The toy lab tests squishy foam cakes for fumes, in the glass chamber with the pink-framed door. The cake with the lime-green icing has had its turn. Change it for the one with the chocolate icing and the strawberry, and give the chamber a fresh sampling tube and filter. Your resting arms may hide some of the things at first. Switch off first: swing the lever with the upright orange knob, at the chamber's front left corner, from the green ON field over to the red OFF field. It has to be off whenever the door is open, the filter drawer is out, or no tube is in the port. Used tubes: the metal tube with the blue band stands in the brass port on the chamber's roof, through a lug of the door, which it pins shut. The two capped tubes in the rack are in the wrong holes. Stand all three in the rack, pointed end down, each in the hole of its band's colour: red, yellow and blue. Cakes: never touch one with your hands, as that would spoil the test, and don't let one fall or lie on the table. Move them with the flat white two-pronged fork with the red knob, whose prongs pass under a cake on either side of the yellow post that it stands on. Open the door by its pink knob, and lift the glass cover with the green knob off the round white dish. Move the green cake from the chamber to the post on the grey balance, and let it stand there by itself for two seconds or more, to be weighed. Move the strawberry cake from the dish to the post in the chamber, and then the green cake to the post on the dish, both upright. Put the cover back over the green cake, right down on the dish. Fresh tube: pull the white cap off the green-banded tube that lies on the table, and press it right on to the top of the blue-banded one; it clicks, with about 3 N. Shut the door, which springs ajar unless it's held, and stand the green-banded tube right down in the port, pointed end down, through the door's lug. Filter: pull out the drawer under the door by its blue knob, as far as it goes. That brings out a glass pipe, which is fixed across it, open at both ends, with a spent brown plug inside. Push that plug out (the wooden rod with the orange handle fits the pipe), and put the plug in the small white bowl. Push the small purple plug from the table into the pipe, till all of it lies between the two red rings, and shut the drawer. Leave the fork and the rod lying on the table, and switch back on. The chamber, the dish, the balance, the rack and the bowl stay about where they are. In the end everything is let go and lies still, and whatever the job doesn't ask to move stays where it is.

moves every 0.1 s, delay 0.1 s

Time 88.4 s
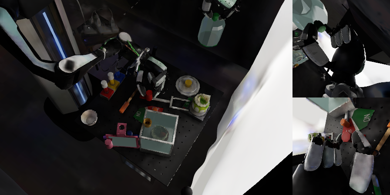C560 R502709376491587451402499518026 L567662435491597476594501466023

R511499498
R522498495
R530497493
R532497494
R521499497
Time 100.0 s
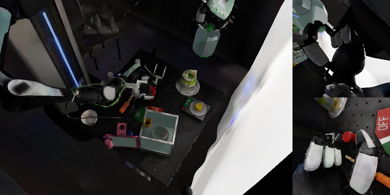C560 R506717385548587488476500403042 L560664421491596475595500468023

R500499500500500500505 L482503466
R500500500500500500505 L483503469
R499485496500500500500 L483503469
R497471493 L484503470
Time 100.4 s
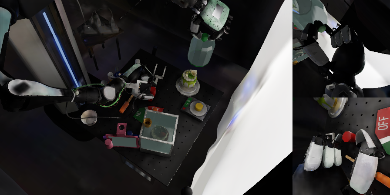C560 R506717385548587488476500403043 L553665410491597475594500467023

R498460489500501500500 L484504469502501498490
R499472489 L489502478
R497474483500502499463 L491504483
R492474478500503501463 L493506484
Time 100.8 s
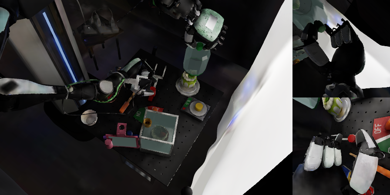C560 R505706383547588489476501403039 L548666400493597476594499466023

R490469473500503501476 L492509484
R494476479500502500493 L493506487
R494476478500502500500 L497503493
R491473476500503502500
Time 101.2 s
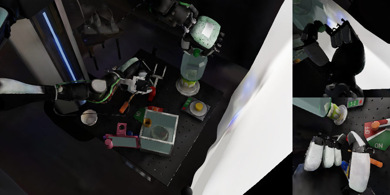C560 R502697376544589488472501404008 L545669395493597477594499465023

R490468476500503501500 L502500501
R494475479 L502499501
R493476479500502500500 L501499501
R491474477501502502500
